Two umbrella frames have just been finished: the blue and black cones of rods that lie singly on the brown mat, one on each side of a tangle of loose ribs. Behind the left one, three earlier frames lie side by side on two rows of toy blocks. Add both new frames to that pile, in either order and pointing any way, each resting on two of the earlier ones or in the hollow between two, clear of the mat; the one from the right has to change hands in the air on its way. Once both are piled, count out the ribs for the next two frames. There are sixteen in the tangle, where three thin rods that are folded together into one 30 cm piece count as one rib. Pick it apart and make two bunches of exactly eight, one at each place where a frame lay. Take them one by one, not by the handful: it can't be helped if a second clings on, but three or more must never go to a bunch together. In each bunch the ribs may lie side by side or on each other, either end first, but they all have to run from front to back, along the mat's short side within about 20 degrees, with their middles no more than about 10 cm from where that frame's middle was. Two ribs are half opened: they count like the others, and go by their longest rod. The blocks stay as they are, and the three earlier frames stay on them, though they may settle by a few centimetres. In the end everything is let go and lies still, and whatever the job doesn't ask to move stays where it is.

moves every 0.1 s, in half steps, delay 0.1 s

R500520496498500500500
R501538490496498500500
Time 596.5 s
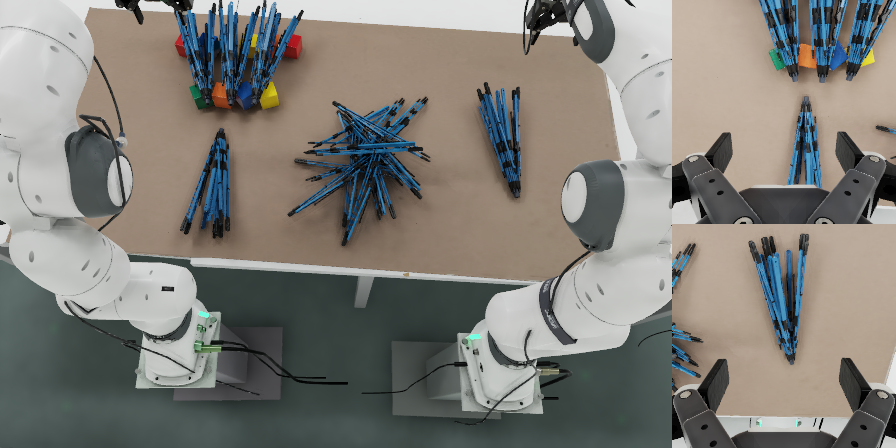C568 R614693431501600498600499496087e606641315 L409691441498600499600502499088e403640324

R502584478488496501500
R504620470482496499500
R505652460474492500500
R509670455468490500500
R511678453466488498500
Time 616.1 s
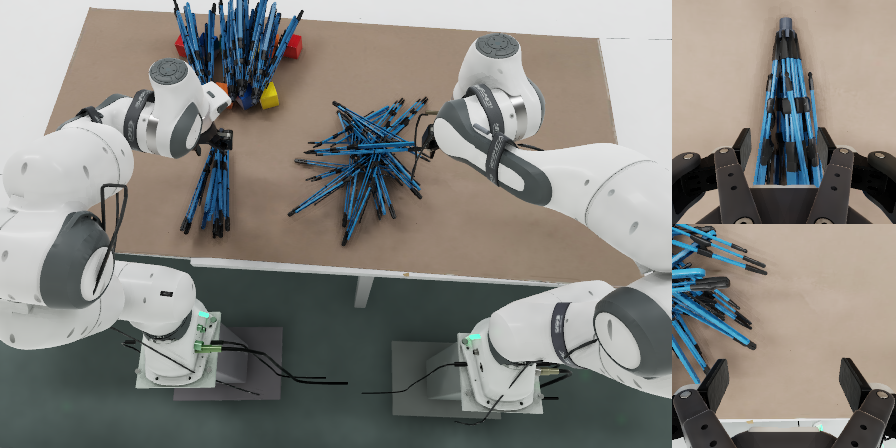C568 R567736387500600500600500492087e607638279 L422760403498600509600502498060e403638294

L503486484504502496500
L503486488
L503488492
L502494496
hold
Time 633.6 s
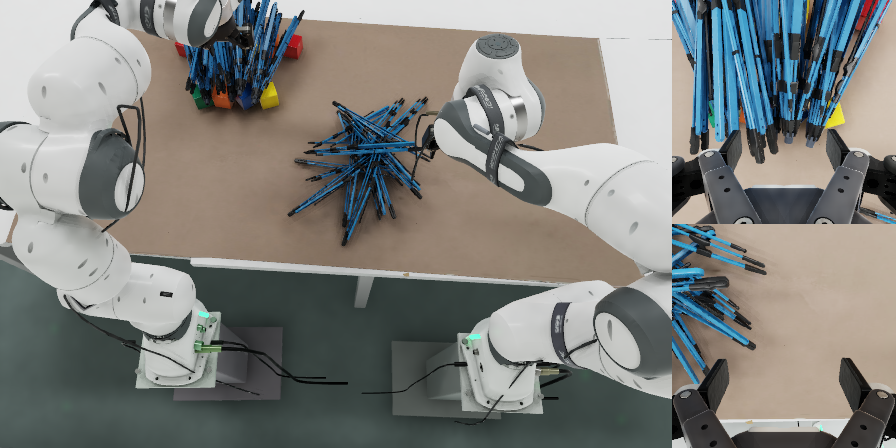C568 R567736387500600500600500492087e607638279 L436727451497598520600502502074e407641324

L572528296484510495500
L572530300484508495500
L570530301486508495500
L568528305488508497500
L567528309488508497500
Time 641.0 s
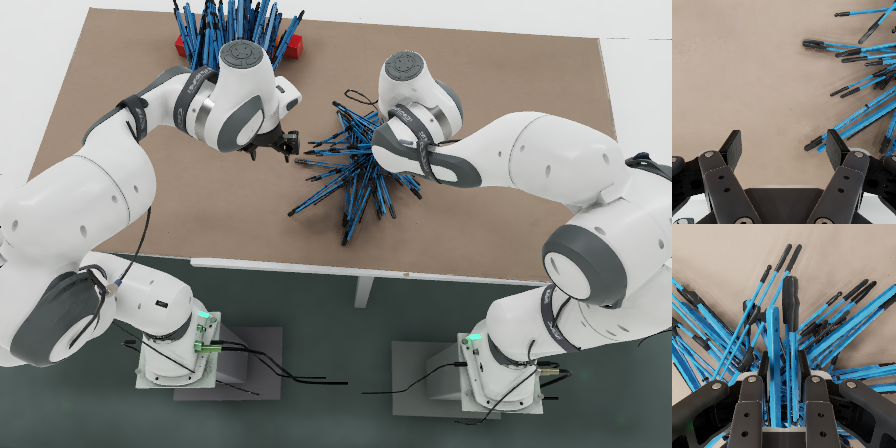C568 R538751404510599514502514401024e593639303 L464735385501600502600499492074e402640284

R502464498500498500476
R504442500500498500476
R506428502
R527444508500490504490
R547466515500484506490
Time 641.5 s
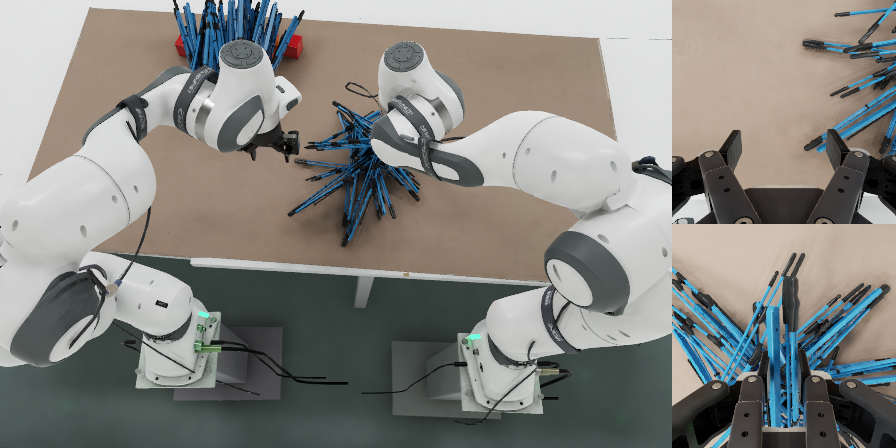C568 R539744405513598515503515401024e594639301 L464735385501600502600499492074e402640284

R588498528499468510490
R621522539499454512490
R646536550501438516490
R654540551505428518490
R608530530505446514490
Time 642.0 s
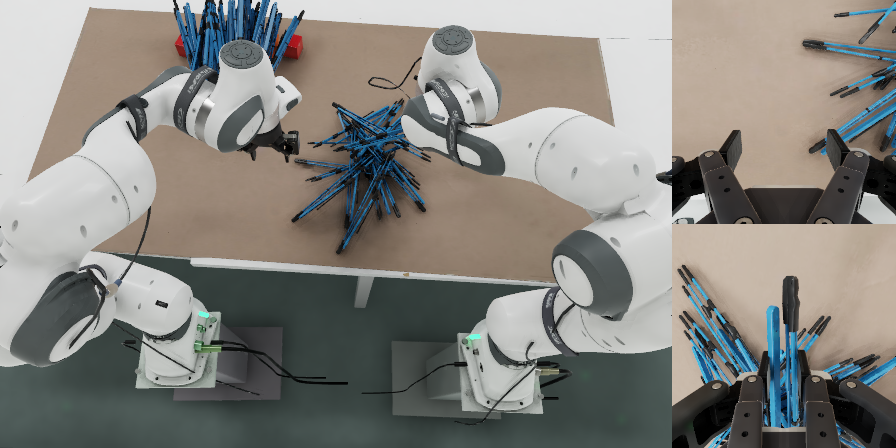C568 R558743413505598517528515405024e597638298 L464735385501600502600499492074e402640284

R598524529507444514490
R557516516507456512490
R572518527507446514490
R560518522507458514490
R581524534507448514490
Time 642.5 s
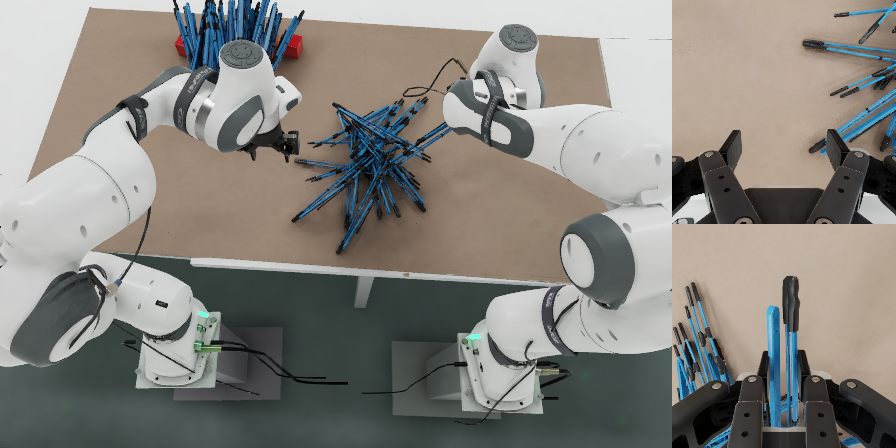C568 R578746419494598518558518420024e601638299 L464735385501600502600499492074e402640284

R564526531505458512490
R583532544505448514490
R563530542505458512490
R590534558505444514490
R613538568505432516490
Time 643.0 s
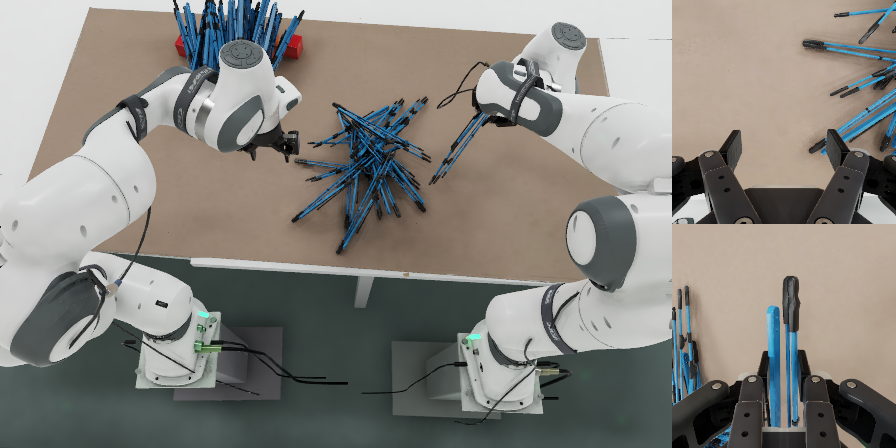C568 R593749423484597518578523442024e604639304 L464735385501600502600499492074e402640284

R638542578505426518490
R657546587505426518490
R641550586505438516490
R616550582505448514490
R573568569503466510490
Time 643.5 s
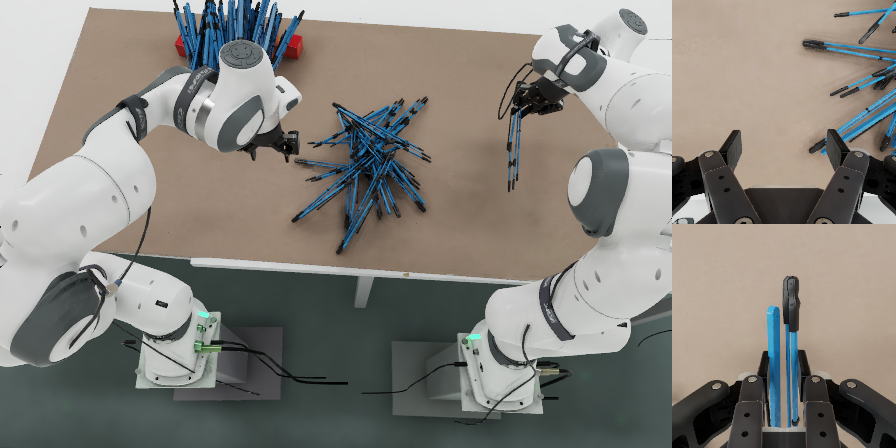C568 R620754432471595510594530481024e610643320 L464735385501600502600499492074e402640284

R542582555503482508490
R515586539503492508490
R502584526503496508490
R500572522504498506490
R499560520506500506490
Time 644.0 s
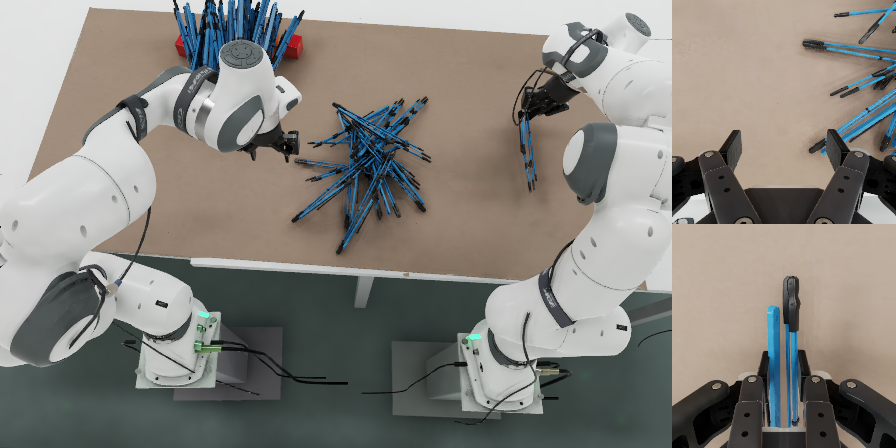C568 R628766437469595504594532491024e614650334 L464735385501600502600499492074e402640284

R497540520506500506490
R497526518506500506490
R497518518506500506490
R497514518508500505490
R497514518508500505490
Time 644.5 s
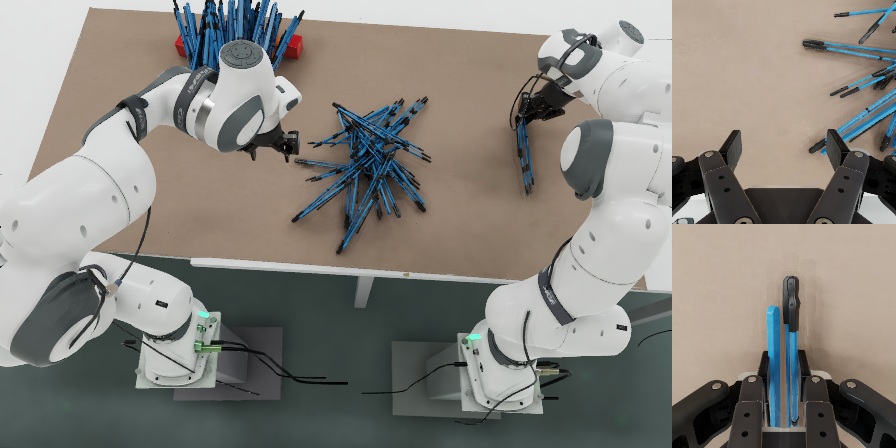C568 R628771438468595505594532492024e614652336 L464735385501600502600499492074e402640284

R499514512504500504490
R502512506
R502508504
R502502504
R500498504
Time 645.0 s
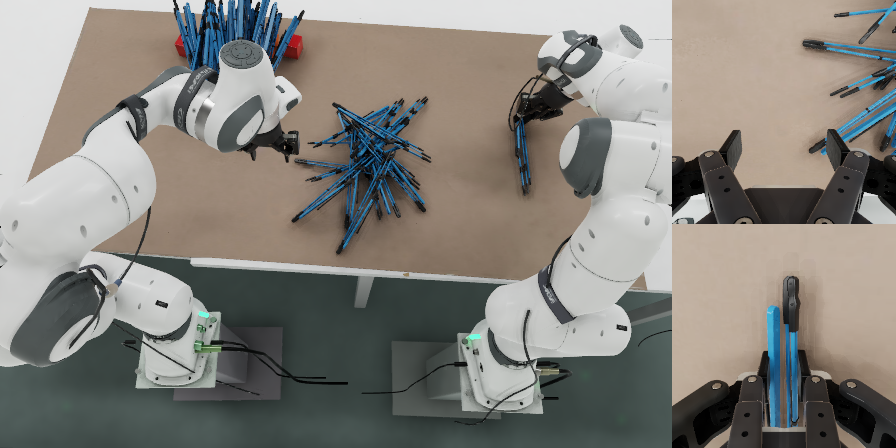C568 R628773440467594507594534492024e615653338 L464735385501600502600499492074e402640284

R500496502
hold
hold
hold
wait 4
R498500496500500500514 L520506499500504498480
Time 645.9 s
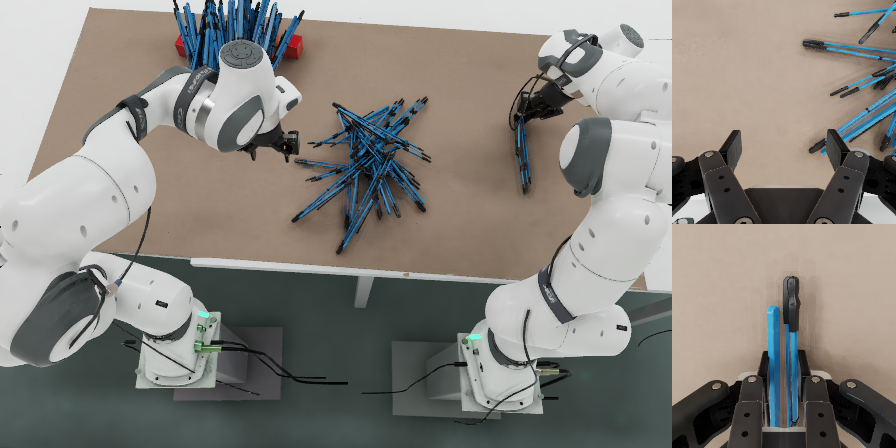C568 R628773440467594507594534493024e615653338 L464735385501600502600499492074e402640284

R498500496500500500511 L540510495500506496480
R498476496500500500511 L585520490505518488481
R500454496500500500506 L629530487509528479500
R487418491 L671542482510542469500
R475388482 L689556476512552465500
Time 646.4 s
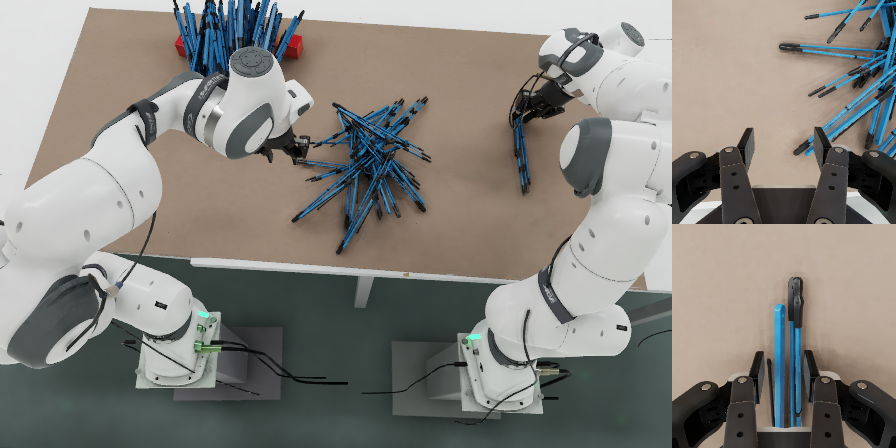C568 R628771441466594507594534493035e614652337 L474735384506600507599495485054e402640286

R437384456497502484500 L693564476511556463500
R403392433494502468500 L691566478511556461500
R367406409491500455500 L671562482510548467500
R346416393488498449500 L655556485508540471500
R360428396493498452500 L622558493503526482500
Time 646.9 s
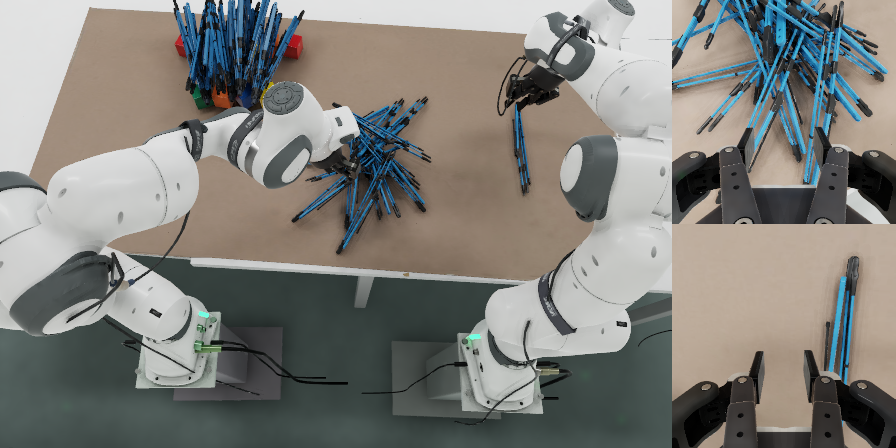C568 R613752436477597503597523492035e609645325 L507743379530595510586478453054e407638297

R385436402495500458500 L600562501501516488500
R428454423498500470500 L573562507497510492500
R458468441498502478500 L555560510498506494500
R489482463501502484500 L543554511500506496500
R506492475501502488500 L537550509
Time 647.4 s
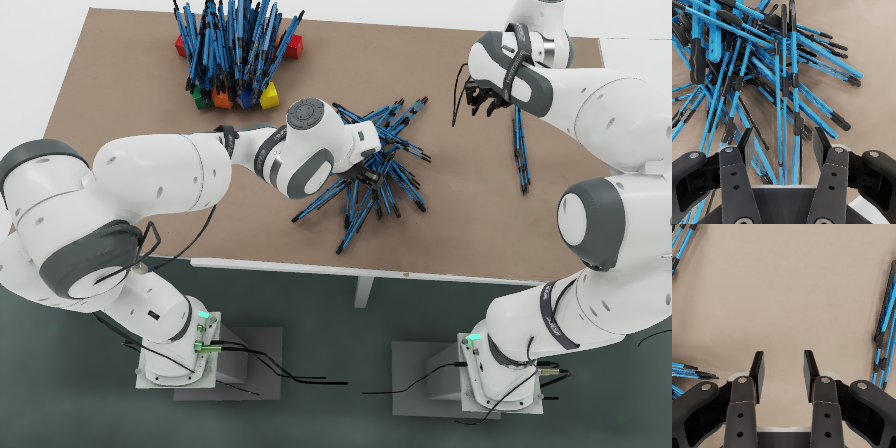C568 R590742423495600499600505494035e603640310 L520752378536593508581474447054e414639308

R513498483501502490500 L535550508
R515498485501502490500 L535550508
R515498485501502490500 L533550508
R513496485501502490500 L535548508
R509496485502502494500 L530538506
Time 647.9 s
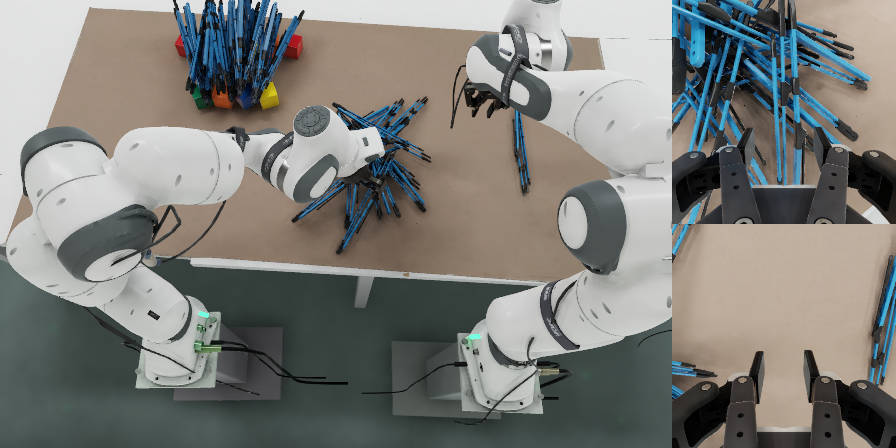C568 R591742422498600499600502493035e603639309 L522758379536593508580474446054e418640314

R503494488 L526528504
R503494492 L522520504
R502496498 L520516503
L518514503
R500502504 L518516503
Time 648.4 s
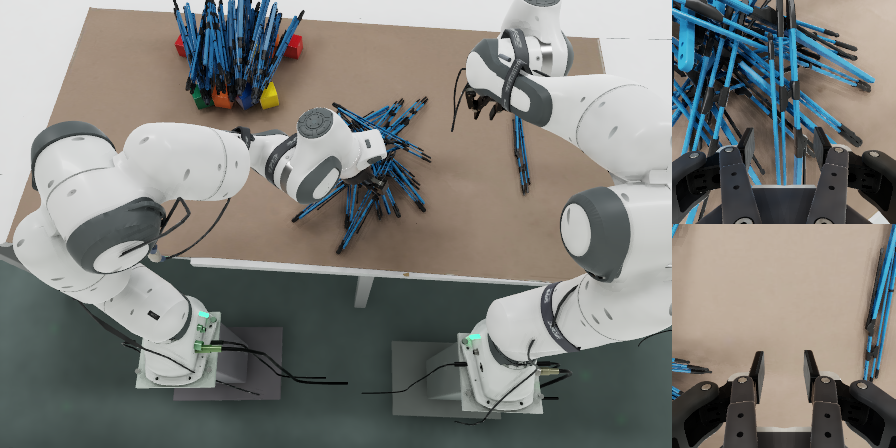C568 R591741420500600500600500492035e603639307 L524761379536593508579474445054e420641317

R500504504 L516516503
R498504504 L512512501
R498504506 L508508501
R498502506
R498502506
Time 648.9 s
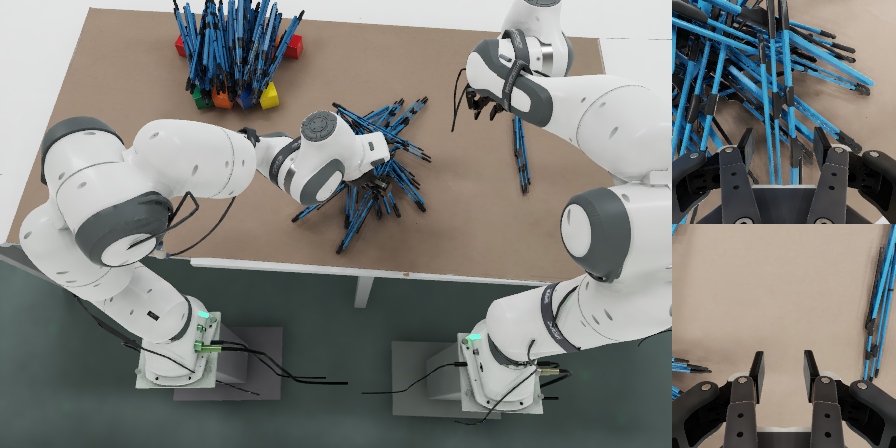C568 R592741420500600500600500492035e603639307 L526763379537593508579473445054e422642319

R498502506 L496494500
R498502506 L496496500
R498502506 L494496500
R498504504 L494496500
R498504504 L494496500
R500504504 L494496500
R500502504 L494496498
L496496498
L496496498
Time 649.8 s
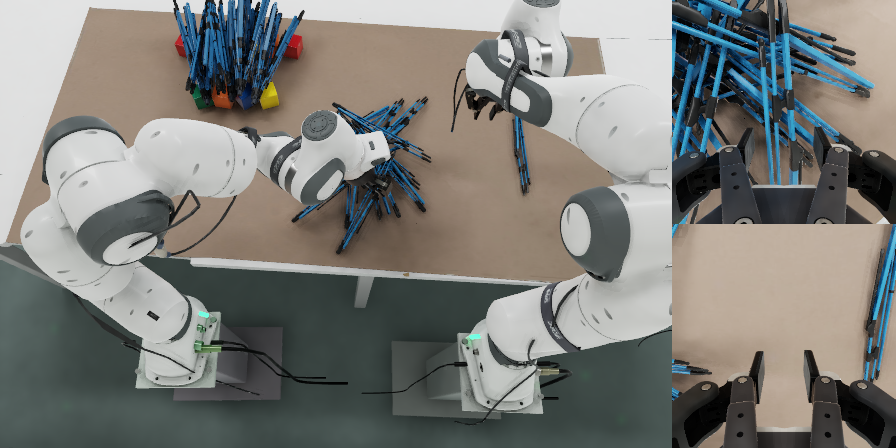C568 R592741420500600500600500492035e603639307 L526763380537592508579473445054e422642319

L496496498
L496496498
L496496498
L496498496
L496500496
L494502496
L494504496
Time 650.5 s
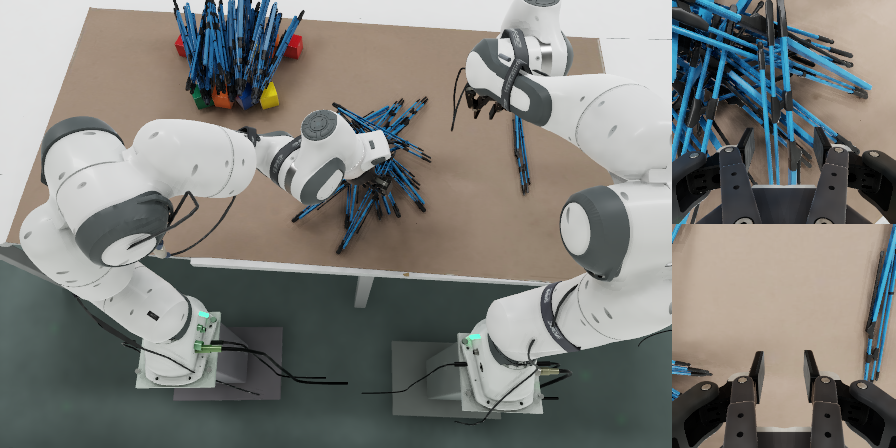C568 R591741421500600500600500492035e603639307 L526762380538592508579473445054e422642319

L494504496
L496502496
L498500498
hold
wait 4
L500500500500500500460
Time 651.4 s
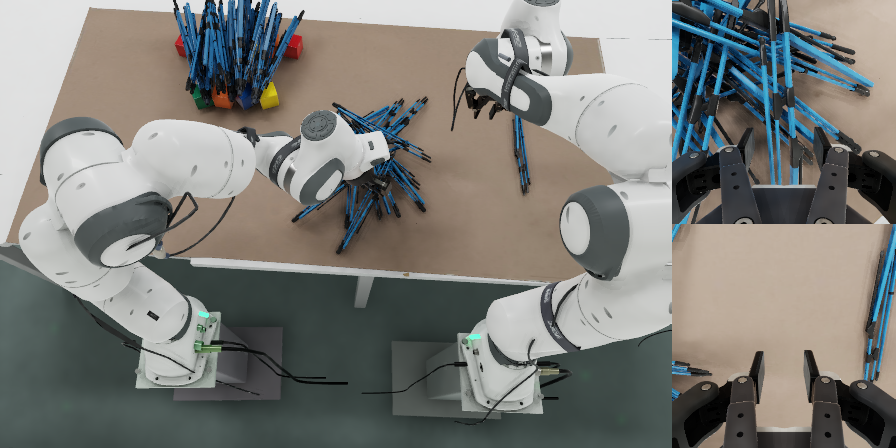C568 R592741421500600500600500492035e603639307 L526763379537593508579473445054e422642319

L500500500500500500460
L500500500500500500460
L500500500500500500464
L500500500500500500474
L500500500500500500474
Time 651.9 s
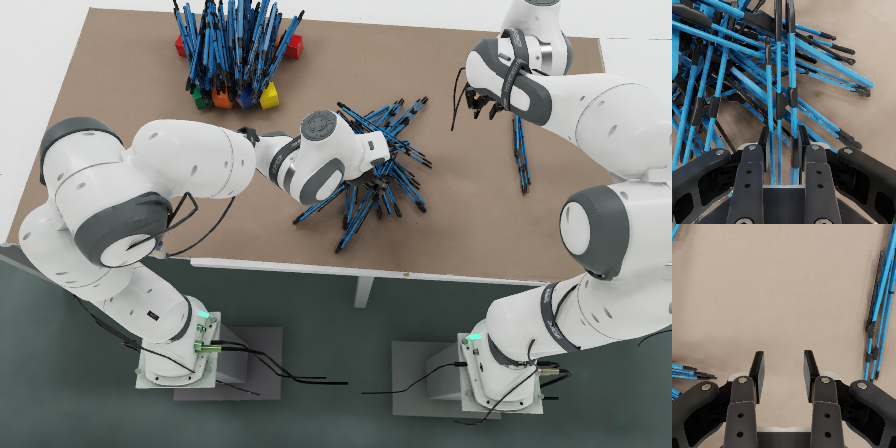C568 R592741421500600500600500492035e603639307 L526763379537593508579473445027e422642319

L500500500500500500474
hold
hold
hold
hold
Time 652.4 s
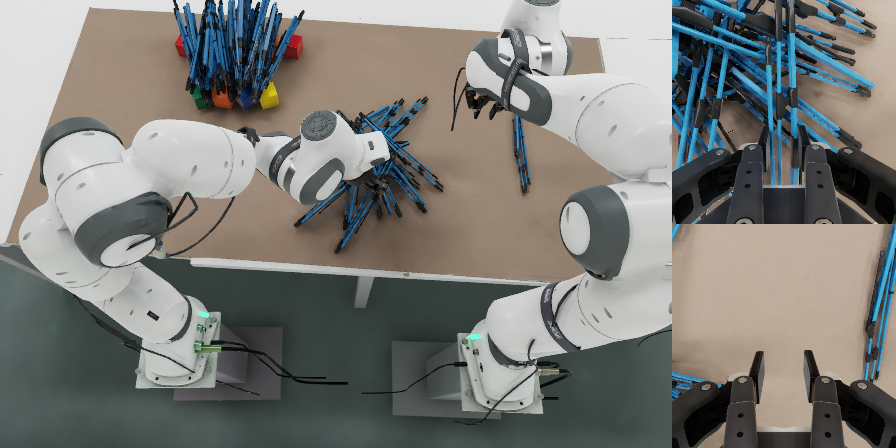C568 R592741421500600500600500492035e603639307 L526763379537593508579473445027e421642319

hold
L500482500
L500464500
L500428500
L502398502
L486392507
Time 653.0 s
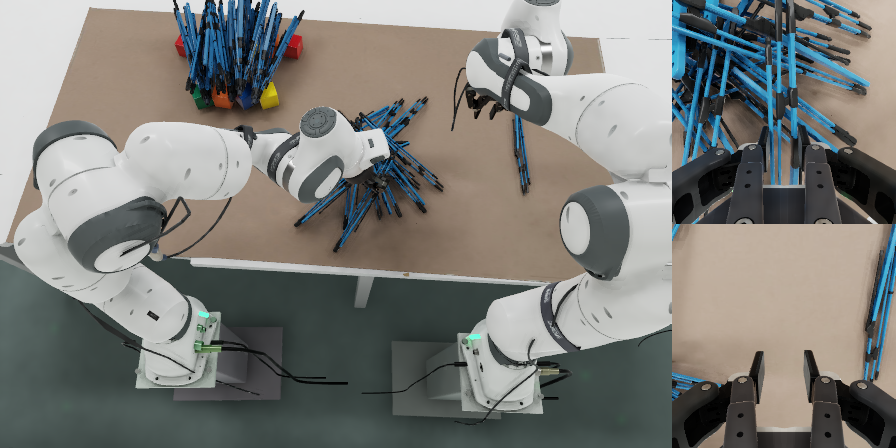C568 R592741421500600500600500492035e603639307 L525758379536593508579474444027e419641316

L471398510
L429438519496492500490
L395474524492488503490
L358508530490486505490
L332526534490486507490
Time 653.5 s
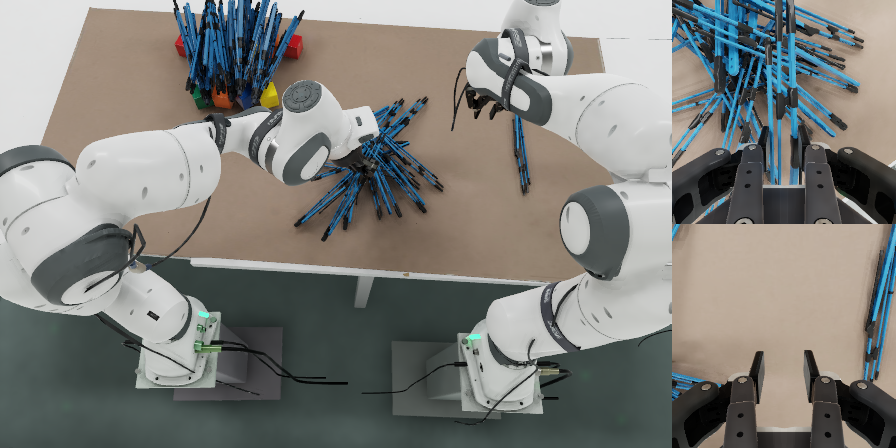C568 R592741421500600500600500492035e603639307 L514744381534594508582475449027e411638305

L320530535491484509490
L316526533489482511490
L320522531489480511490
L320522533489478511490
L320522535491480513490
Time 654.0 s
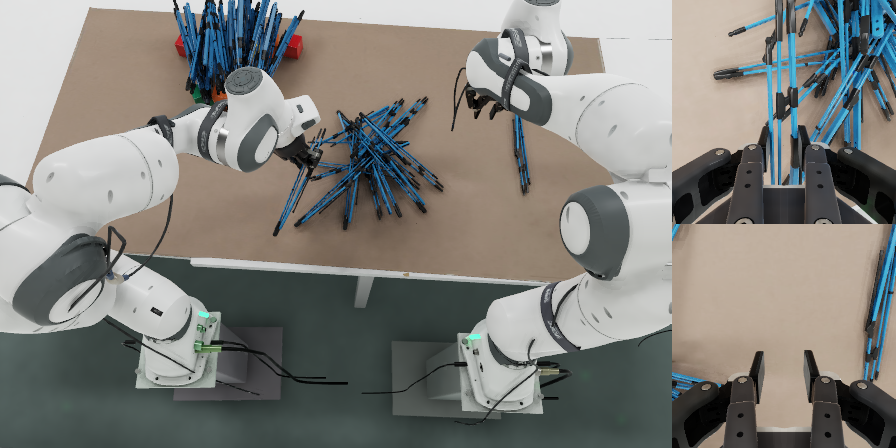C568 R592741421500600500600500492035e603639307 L480750388525597504590478463027e403638297

L318524537491480515490
L318524537491480515490
L318524539491482513490
L320524539493484513490
L320524541493486511490
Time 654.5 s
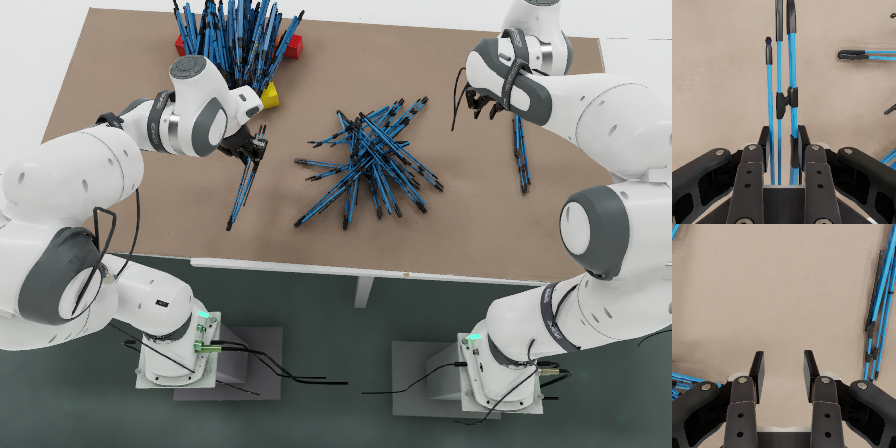C568 R592741421500600500600500492035e603639307 L445755395516599499597484481027e400638293

L336522538495488510490
L350524537495490508490
L390544532496496506490
L422564528
L458582525
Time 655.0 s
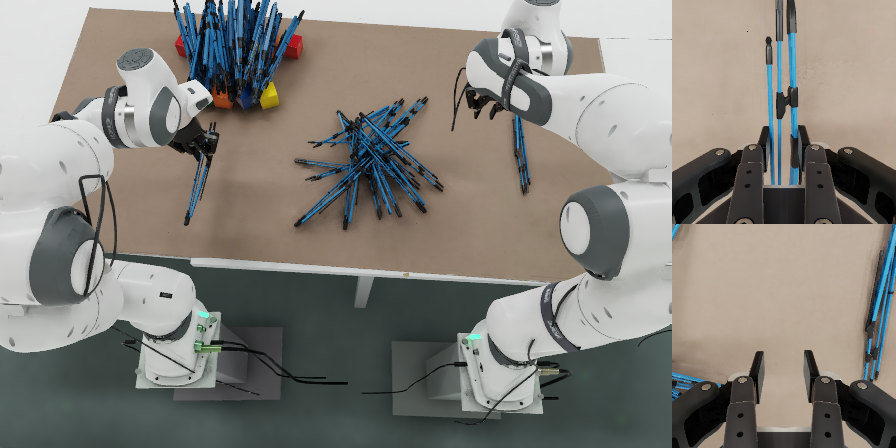C568 R592741421500600500600500492035e603639307 L417758398511599497599489492027e400638295

L478590526
L488582525500506502490
L492572525
L496550524
L498532524
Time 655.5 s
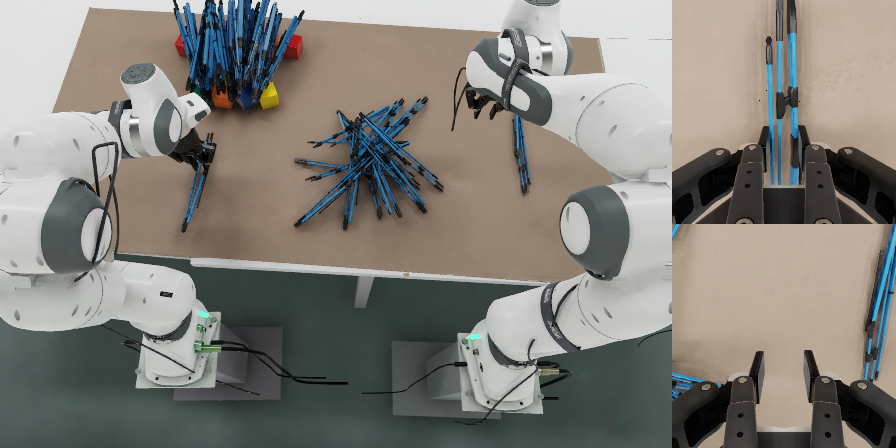C568 R592741421500600500600500492035e603639307 L413770399510599495599490492027e401638304

L500518524
L500512524
L500512524
L499512520
L501510516
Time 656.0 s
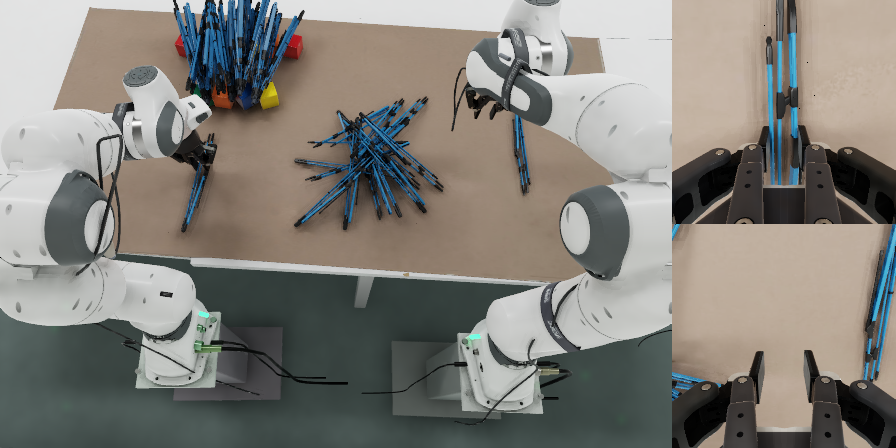C568 R592741421500600500600500492035e603639307 L413773400509600496599490490027e401638306

L501506512
L501502510
L501498508
hold
hold
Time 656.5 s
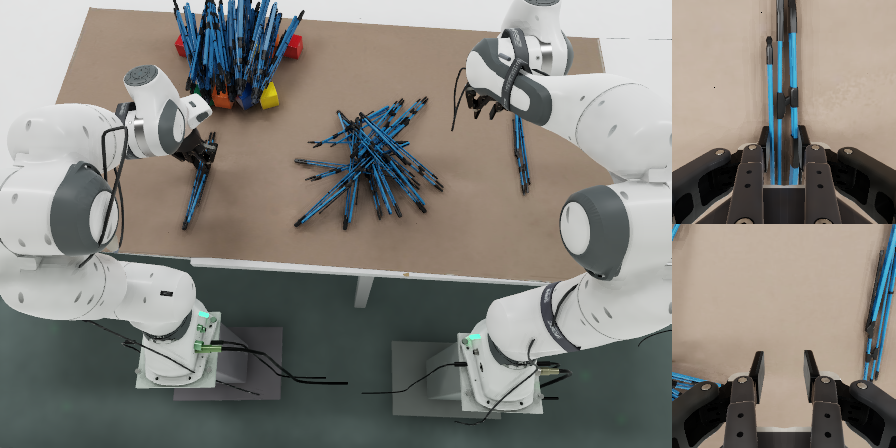C568 R592741421500600500600500492035e603639307 L413774402510599496599490489027e401638309

L500498496
L500498496
L500498496
L500498496
L500498496
L500498496
L500498496
L500498496
R487508485504490500510 L500498496500500500514
R476516470506480502510 L500498496500500500511
R456528445514456505510 L500478496500500500511
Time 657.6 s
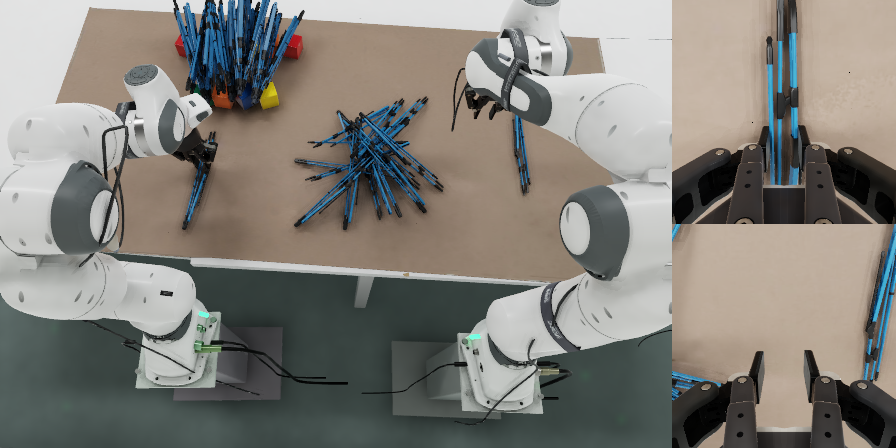C568 R591741420500600500600500495039e603639306 L413774402510599496599490489030e401638309

R440538422521436509500 L500458496
R431544405527418512500 L510420495
R428544393531408514500 L520390493
R428542389533404516500 L557380478504498506500
R430542387533402516500 L588384466507494510500
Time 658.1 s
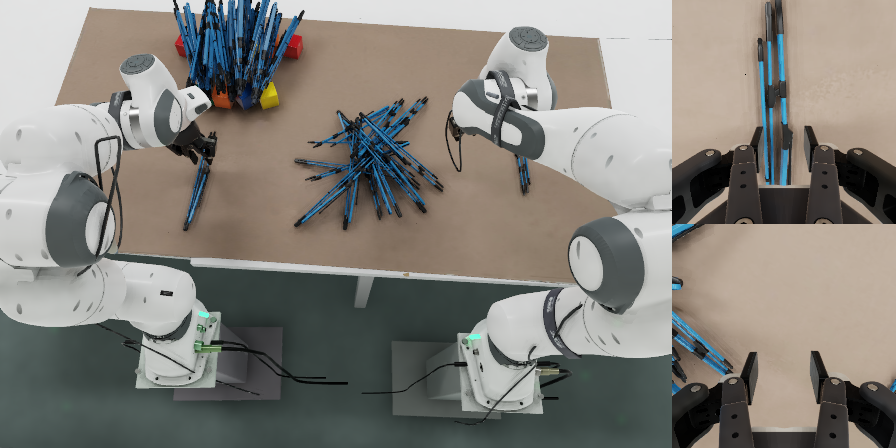C568 R579749409491599510591505541045e603638296 L415765402511599494599488488038e401638304

R434538396531414514500 L619396451509492515500
R439534406527424512500 L636406444509492517500
R449540431519452509500 L629418447509494517500
R457548455513474507500 L611428454507494516500
R468548478506488506500 L578444468507494510500
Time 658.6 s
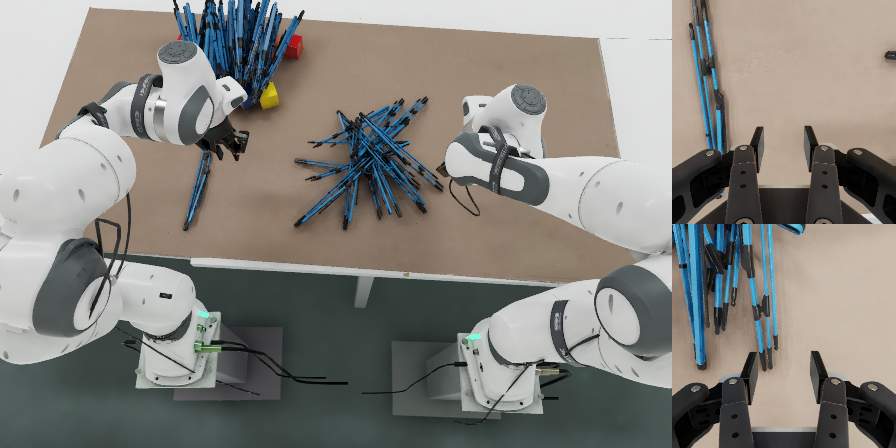C568 R568757393477596517561501579045e608638284 L438748393504600498599495490038e403639288

R477548494504494504500 L553458480505494508500
R482548505 L525474490504494504500
R485550511 L512484495502494504500
R483552511 L504490498502496504500
R483552511 L502490498502496504500
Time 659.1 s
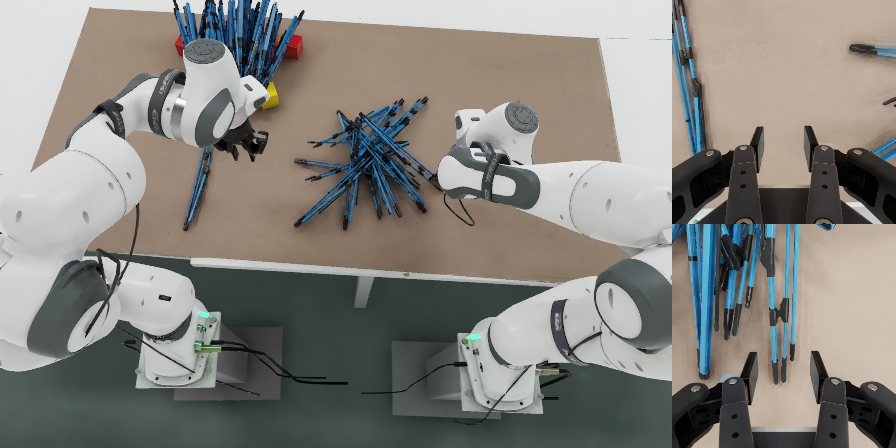C568 R565764391475595518558500582045e608637287 L447742390502600499599498490038e403640284

R483550511 L502492498502496502500
R485546513 L502492498504496502500
R487534513 L500492498
R489524513 L498492498
R491514513 L494494500
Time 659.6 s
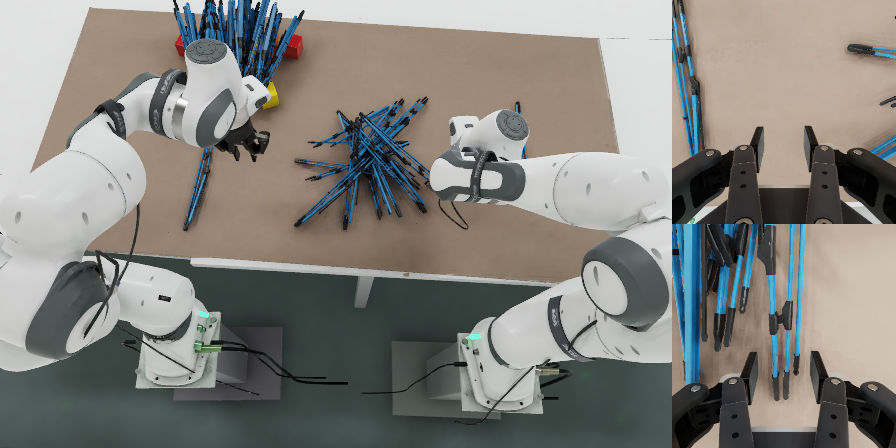C568 R564770392475595518558500582045e605637294 L448742390501600499600499492038e403640284

R491508511 L494496500
R491506511 L494500500
R491508511 L496504498
R493508509 L498504498
R494508506 L498504498
